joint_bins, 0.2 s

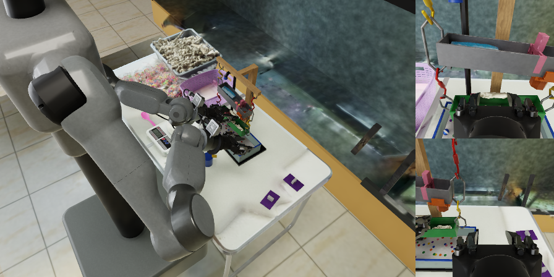R joints -47 38 -32 109 64 -4 55, 493 -216 186, 82 -5 -58, 0 -100 7, 59. L joints 44 -82 26 -76 -42 8 -50, 564 -33 152, 87 -3 -49, 0 -100 7, 57. Camera -15 -706 1059, 35 53 -77, 83 -55 0

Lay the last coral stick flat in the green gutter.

128 128 128 128 128 128 128 167 123 130 138 133 120 120 126 132
